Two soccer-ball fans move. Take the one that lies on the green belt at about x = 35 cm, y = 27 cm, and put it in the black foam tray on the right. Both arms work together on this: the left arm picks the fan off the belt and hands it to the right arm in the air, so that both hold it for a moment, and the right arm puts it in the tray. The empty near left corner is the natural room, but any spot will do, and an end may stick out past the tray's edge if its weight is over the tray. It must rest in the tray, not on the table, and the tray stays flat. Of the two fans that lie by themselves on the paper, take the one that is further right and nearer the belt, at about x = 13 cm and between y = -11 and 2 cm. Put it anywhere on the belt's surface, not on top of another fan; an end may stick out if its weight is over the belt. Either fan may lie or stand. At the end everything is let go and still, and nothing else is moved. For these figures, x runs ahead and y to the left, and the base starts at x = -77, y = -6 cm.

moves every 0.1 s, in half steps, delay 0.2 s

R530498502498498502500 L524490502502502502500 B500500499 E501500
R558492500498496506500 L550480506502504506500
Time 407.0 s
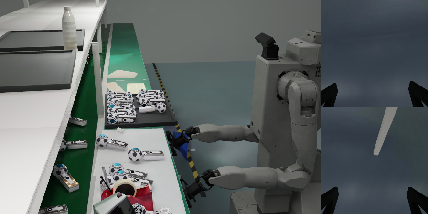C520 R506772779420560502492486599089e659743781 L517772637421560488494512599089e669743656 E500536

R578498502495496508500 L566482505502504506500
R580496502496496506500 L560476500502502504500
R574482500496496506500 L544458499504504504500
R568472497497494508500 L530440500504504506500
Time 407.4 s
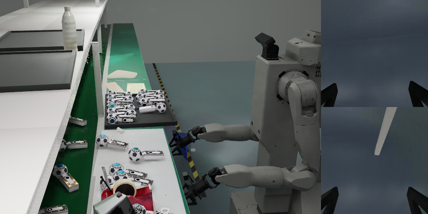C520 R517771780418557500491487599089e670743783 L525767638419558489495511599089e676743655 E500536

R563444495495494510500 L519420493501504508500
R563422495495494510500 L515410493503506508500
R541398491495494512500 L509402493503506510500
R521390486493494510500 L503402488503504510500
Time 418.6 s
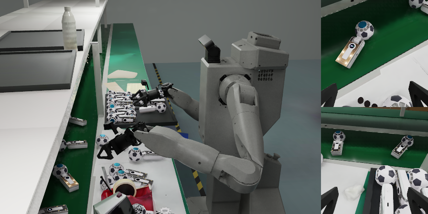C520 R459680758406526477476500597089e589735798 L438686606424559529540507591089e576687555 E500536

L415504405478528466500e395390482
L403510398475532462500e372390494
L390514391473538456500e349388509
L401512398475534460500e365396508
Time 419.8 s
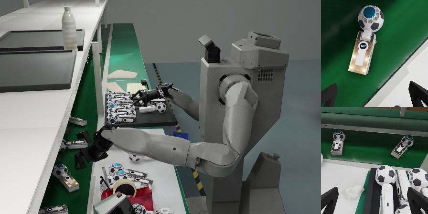C520 R459680758406526477476500597089e589735798 L419694595448577536563506578089e552671556 E500536

L430504443476526468500e374424553
L439498451478522472500e388432550
L447494460482518477500e402442547
L454490468485516481500e419452542
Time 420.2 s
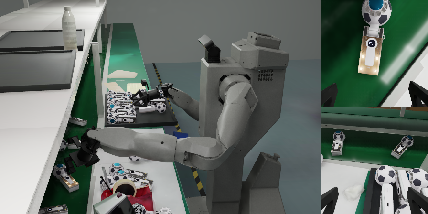C520 R459680758406526477476500597089e589735798 L412698591460584536570503571089e541666560 E500536

L461488479489512487500e435462537
L469484492494506496500e458476527
L484486503
L496496504
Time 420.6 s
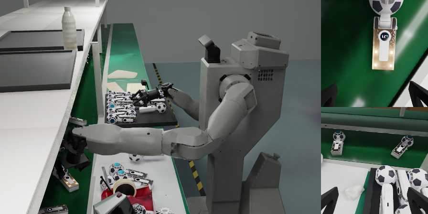C520 R459680758406526477476500597089e589735798 L406699586472590532576500565089e530660566 E500536

hold
hold
L502504498
hold
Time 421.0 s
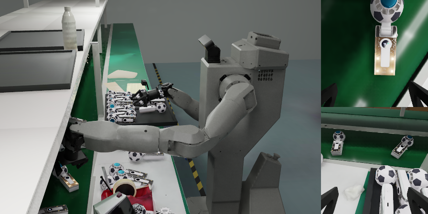C520 R459680758406526477476500597089e589735798 L404697587472590532577501564089e527658567 E500536

hold
hold
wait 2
L505524514500504498485
L508550531498510498485
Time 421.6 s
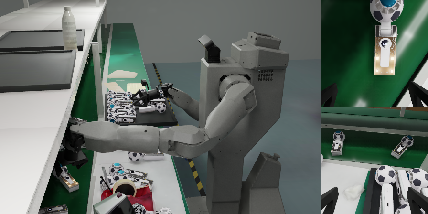C520 R459680758406526477476500597089e589735798 L404698587472590532577501564089e527659567 E500536

L511566537498510498493
L510546527500506498500
L500534522
L491530519
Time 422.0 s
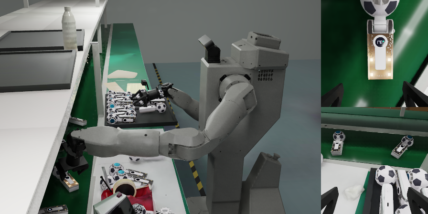C520 R459680758406526477476500597089e589735798 L406707590475591533579500561074e528662568 E500536

L488530521
L495530520
L497522512
L495516508
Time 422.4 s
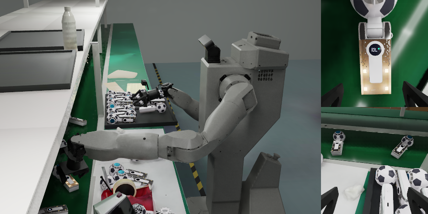C520 R459680758406526477476500597089e589735798 L405712594475591533580500560074e527664569 E500536

L494514506
L493512508
L493512510
L495514510
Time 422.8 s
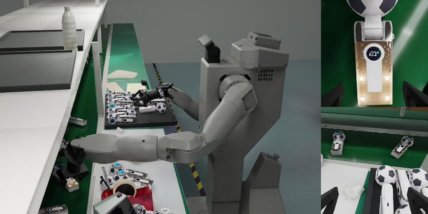C520 R459680758406526477476500597089e589735798 L405716595475591533580500560074e526666570 E500536

L495514510
L495510508
L496504504
hold
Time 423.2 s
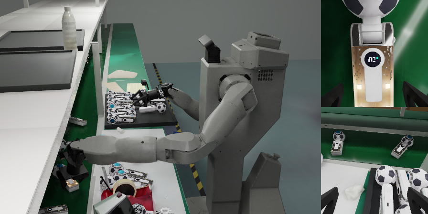C520 R459680758406526477476500597089e589735798 L404719596475591533580500560074e526667571 E500536

hold
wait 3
L496496506500500500516
L493494510500500500516
L493494514500500500509
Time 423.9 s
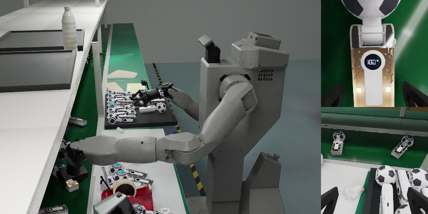C520 R459680758406526477476500597089e589735798 L403719596475591533580500560077e525668572 E500536

L495494512
L498496504
hold
hold
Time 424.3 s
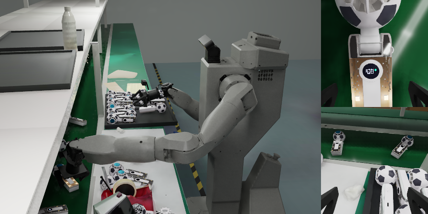C520 R459680758406526477476500597089e589735798 L402719599475591534580500560089e524668573 E500536

hold
L500500500500500500460
L500500500500500500460
L500500500500500500460
L500500500500500500460
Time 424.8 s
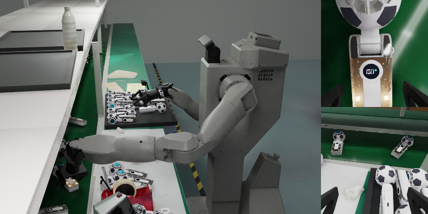C520 R459680758406526477476500597089e589735798 L402718599475591534580500560064e524668573 E500536

L500500500500500500460
L500500500500500500460
L500500500500500500460
R499494488502490496500 L504472506500504500490
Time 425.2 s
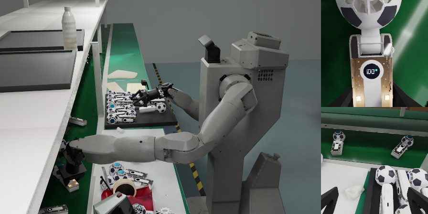C520 R459680758406526477476500597089e588735798 L402718599475591534580500560043e524667573 E500536

R498486476506480494500 L509442513
R496480476512476495500e452428629 L509424517502506502490
R494476477515474493500e446416632 L505414518504510504490
R494478471515470491500e440408628 L507416513504512504490
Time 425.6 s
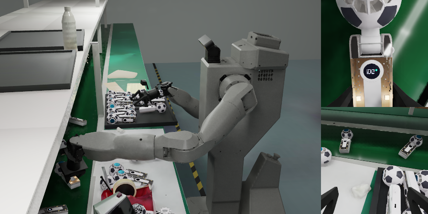C520 R459679754409529470468500595089e586731806 L404714602477591534582499557043e524666572 E500536

R494476471515470493500e437404618 L511424513502514504490
R494474471515468493500e434396611 L516432527502514504490
R494474469515466491500e432390605 L519434536502514502490
R492474471515468491500e433386595 L523440536504514502490
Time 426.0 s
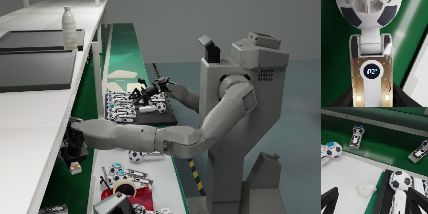C520 R459677750416535459455496589089e577719824 L406699606479590538586499551043e524660570 E500536

R492470471515468491500e431380589 L525446542504514504490
R492468471515468493500e432376581 L531454546504514502490
R492468475513470493500e434376571 L534462551504514500490
R490468477513470493500e437378561 L534470555504514502490
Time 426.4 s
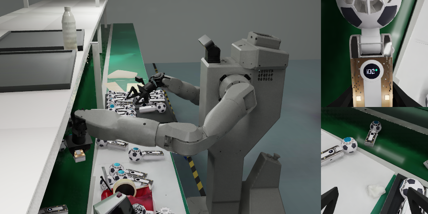C520 R459674744427543446438494579089e567703838 L411690614482589542591499541043e525657568 E500536

R490466477515470493500e436384547 L538476559504514502490
R490466477512472495500e439398534 L538482557504514500490
R490464473512470495500e436408523 L540492557504514500490
R490462471513466493500e429416513 L540496559504514500490
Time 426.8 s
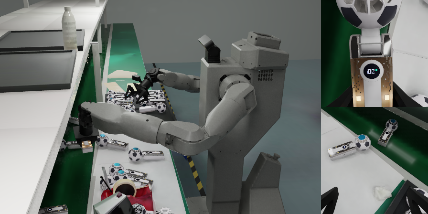C520 R458672739440551438426493566089e558686847 L418684625485588545595499532043e527656567 E500536

R490460471515464493500e425424504 L540498559504514500490
R488458469515462491500e418426498 L538498559504514502490
R491458465517458489500e410424491 L540496561504514502490
R491456463519456489500e407420487 L540496559504514500490
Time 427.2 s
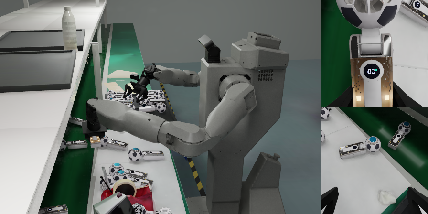C520 R458669734450555433417493556089e551678848 L426684637490587548597499522043e528657567 E500536

R489454459519454487500e397414482 L540496559504514500490
R489452455521450486500e390410476 L537496563504514502490
R489452453523448486500e386408469 L538496561504514500490
R490454447523444484500e376406463 L540498561504514500490
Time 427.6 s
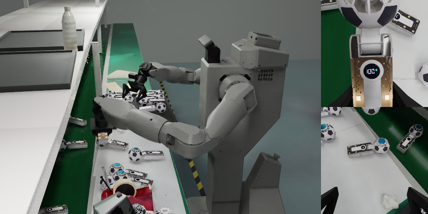C520 R458667731461559430411494545089e544673847 L434684648494586550599499513043e528659567 E500536

R490454443525440484500e369402454 L541496567506516500490
R491456439525438482500e366400448 L541496567506516500490
R488472421525444486500e366414438 L538498561504514500490
R485488405523452488500e365428430 L536498559504512502490e489498509
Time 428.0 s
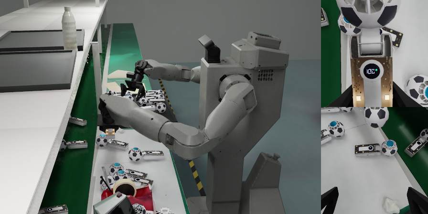C520 R457666727472563428406496533089e536669845 L441684660499585552600499504043e527660568 E500536

R482504386521460490500e366442420 L536498559504512502490e487498509
R486504397517466491500e383442431 L523494538502510500490
R486518399514472495500e397454434 L516490531502508500490
R487526407512480497500e414462441 L514492527502506502490
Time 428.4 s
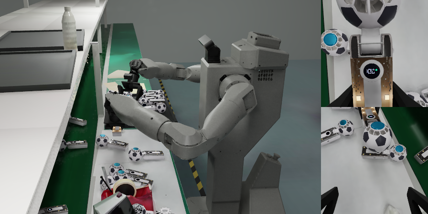C520 R456666720484567428402499521089e527665841 L448685671503584554600500496043e525661569 E500536

R488530419508486501500e431470451 L516494527502506502490
R491524435504492502500e453478464 L518496525502506500490
R495504464 L513498519
R495496484 L505498510
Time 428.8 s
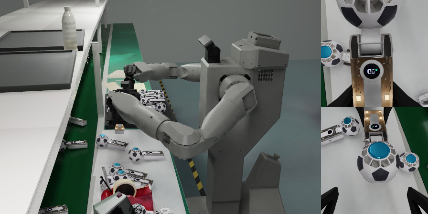C520 R455674707493572431401501512089e516661834 L451684675504584554600500492043e524661571 E500536

R495506488 L502498506
R497508488e492476499 L502498504
R499510486e492470501 Le500488496
R497502490 Le500486496
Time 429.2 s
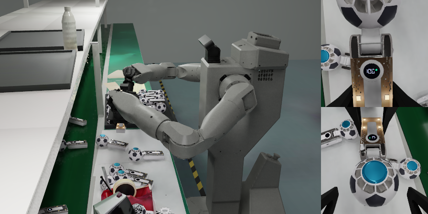C520 R454675703492572431401500511089e512660831 L452684677505584554600500491043e523661571 E500536

R491488489 L500494500
R495498490 L498490500
R499502492e496480500
R500500494e496480502 L502504500
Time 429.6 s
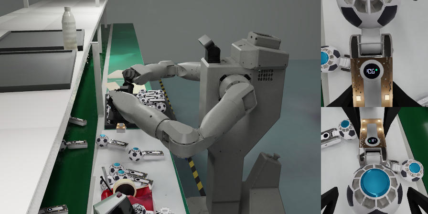C520 R454676701492572431401500511089e511656831 L452684678505584555600500491043e523660571 E500536

R498490500
R494482500
R496492500
hold
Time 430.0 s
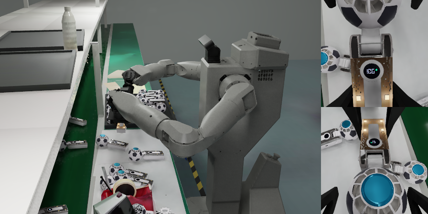C520 R454678700493572431401501511089e511655831 L452684678505584554600500491043e523660571 E500536

hold
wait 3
R500500500500500500460
R500500500500500500460
R500500500500500500460
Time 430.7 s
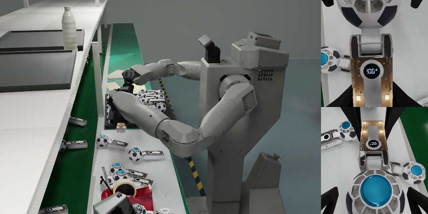C520 R454677700493572431401501511081e511655831 L452684678505584554600500491043e523660571 E500536

R502500498500498500460
R502500498500498500460
R502498498500498500460
hold
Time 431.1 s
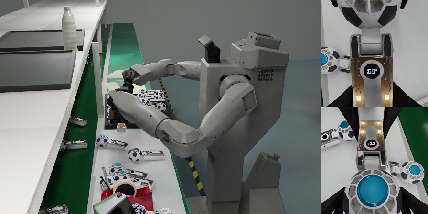C520 R454677700492572431401500511066e511654831 L452684678505584555600500490043e523660571 E500536

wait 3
L498500498500502500540
L500502498500502500540
L500502500500500500540
R496500502 L498502500500500500522
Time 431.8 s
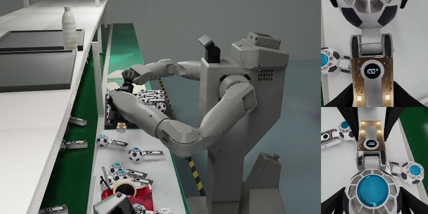C520 R454677700493572431401500510066e511654831 L453684678506583555599500490057e523660571 E500536

L500502500500500500507
hold
hold
hold
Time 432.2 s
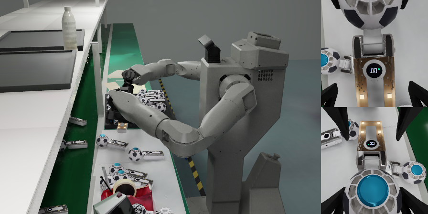C520 R454677700493572431401501510066e511654831 L453684678506583555599500490088e523660571 E500536

hold
R504500530 L499482488
R510502559 L500464476500498500500
R510504581 L500452468
R505504561 L498460474
R514504553500510500490 L501486490500488500500
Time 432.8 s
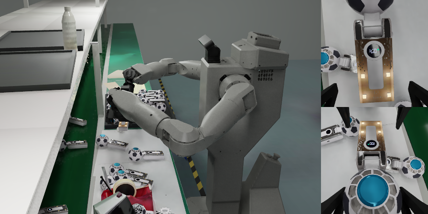C520 R455677706493572430400500510066e515653835 L453681676506584555599500490088e523659570 E500536

R528504556498516500490e564482549 L504504502498478498500
R538506561496516498490e574480554 L512516507498478496500
R531510573498524500490 L511516509498478496500
R533502569498530504490 L508512505498476496500e511498491
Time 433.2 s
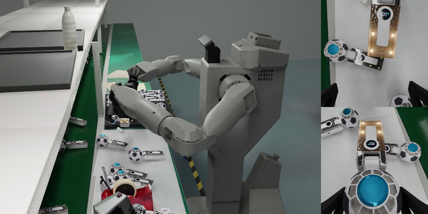C520 R459678717488571431401500517066e526651844 L452677674499584554600501500088e525657568 E500536

R536506557498524502490 L508510505498480496500e509492491
R544516557498524498490 L508506503498480498500
R539514561496528500490 L504502504498476500500
R536510557496524500490 L504498500498476500500e510382475
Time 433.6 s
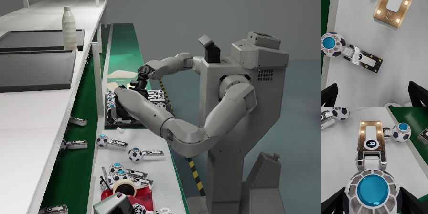C520 R464678730473569433406498535066e543648853 L453681675493585553599498516088e527657567 E500536

R537510561498526498490 L498494498496468502500e512376479
R537510561498530500490 L500494500496462500500e509378485
R538510551496524500490 L502500498496464500500e509392489
R538512557498526500490 L504502498494460498500e509400493
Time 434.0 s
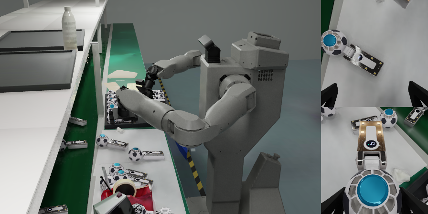C520 R471679741460567438415497553066e560645859 L454682677489585551597498526088e527646565 E500536

R540512561498528500490 L504504498494456498500e506412496
R536510557496524500490 L504502498494462498500e504432500
R538510559496526500490 L508502501494464498500e500452504
R537510563498530502490 L508500505494470500500
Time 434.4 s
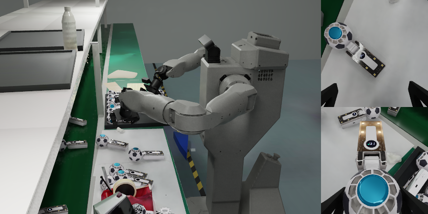C520 R477679752448565445426497567066e578640862 L453684677480586547590497544088e528634564 E500536

R536510553498526500490 L509500511498480500500
R538512555496526500490 L509510511498482498500
R540514559496530500490 L509514509498478496500
R536514555498526500490e586460482 L509514511498482496500e489522507
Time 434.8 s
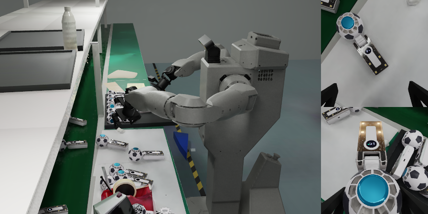C520 R484680763437563454440498580066e597635862 L454684676470587539578499563088e528629564 E500536

R536524553498520500490e576456480 L509512513498482496500e487526507
R536540555498518500490 L509518511500478496500
R538546555498518498490 L515522511500480494500
R529552542500512498490 L509510511498482498500
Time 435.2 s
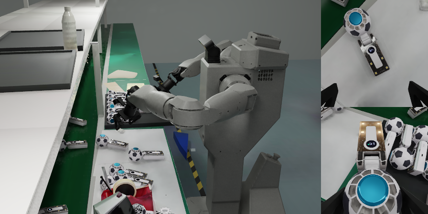C520 R490683774429560464454499589066e612628858 L454686677465588532567499575088e526632566 E500536

R522560530 L505506510498480498500e485512513
R520566522 L505504512498482500500e485514511
R515548517 L509512511500490498500
R507538511e480476505 L512518507500488496500
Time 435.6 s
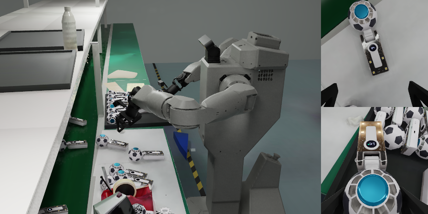C520 R496694781427560469460499592066e620624855 L454688678462589525554500584088e523632568 E500536

R504536502e457462511 L506508506500482498500
R508544501 L505506508498484498500
R510546499e447466516 L511512511498488494500e489518511
R506524496e459468511 L514514507501492492500e493520508
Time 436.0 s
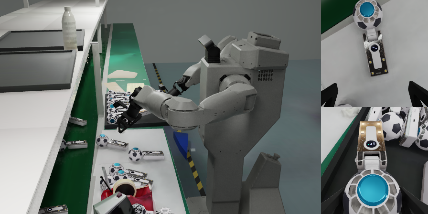C520 R496700784426560469461499592066e617620856 L454689679459589520545501589088e522634569 E500536

R502504494 L512508507501492492500e493478508
R506508496 L504498506500488496500
R506512496 L501488508498488500500
R504508496e435448513 L501482508498488500500
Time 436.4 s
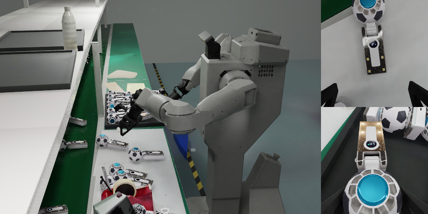C520 R497706784426560469461499592066e609616858 L457694679460590517538500592088e520636571 E500536

R502510498e429446513 L500484506498488500500e481428519
R508518497e435456511 L502488506498490498500e485444517
R514530495e451478508 L502484506
R513518493498498494490 L500482506
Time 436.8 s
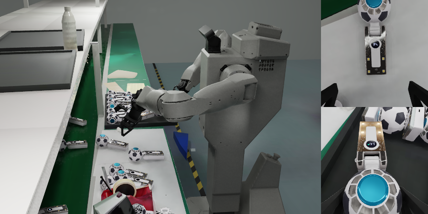C520 R496706784426559469461498592066e602611860 L457694680459590513531501595088e517626573 E500536

R508502497 L500490504
R506502498 L500496500e502504498
R506502498 L500496500e504504496
R508502499
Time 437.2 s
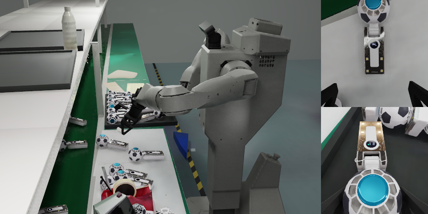C520 R496709784426560469461499592066e597609861 L457693681459590512530501596088e516622575 E500536

R506500500 Le502506496
Le504506496
Le504508496
Le504508496
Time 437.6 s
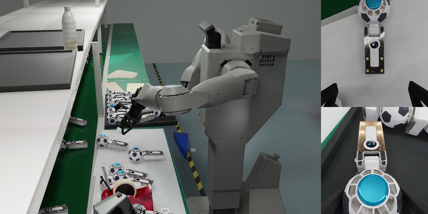C520 R497709784427561469461499592066e597608861 L457693681459590512529501596088e516622575 E500536

Re506500498 L500494500e504506496
Re508502497 L498494500e502506496
L496496500e502510496
R498504502 L502506502e502516496
